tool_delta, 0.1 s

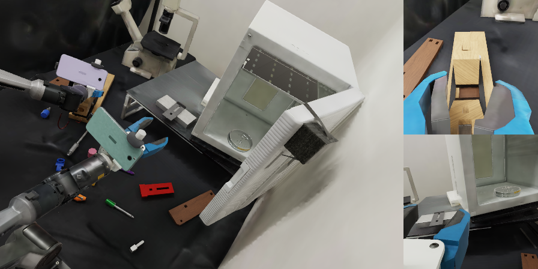R 84 570 572, 64 -3 77, 77 12 -63, 61. L -175 773 922, 4 46 88, 100 0 -5, 56. Camera 867, 26 66 71, 93 -37 0

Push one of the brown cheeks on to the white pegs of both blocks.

R500500500500500500501 L498496498502500499501
